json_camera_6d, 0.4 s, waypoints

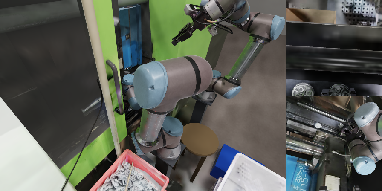R 154 -266 720, -68 43 59, -25 63 -74, 38. L -128 115 1031, -18 65 74, -58 54 -62, 28. Camera 780, 0 -76 -64
{"right": {"position": [0.154, -0.266, 0.720], "rotation": [0.687, 0.651, 0.323, -0.248, 0.628, -0.738], "gripper": 0.038}, "left": {"position": [-0.128, 0.115, 1.031], "rotation": [0.796, 0.536, -0.281, -0.578, 0.536, -0.616], "gripper": 0.028}}

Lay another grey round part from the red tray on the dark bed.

{"right": {"position": [0.154, -0.266, 0.720], "rotation": [0.688, 0.650, 0.323, -0.247, 0.628, -0.738], "gripper": 0.038}, "left": {"position": [-0.128, 0.119, 1.032], "rotation": [0.796, 0.536, -0.282, -0.578, 0.534, -0.617], "gripper": 0.000}}
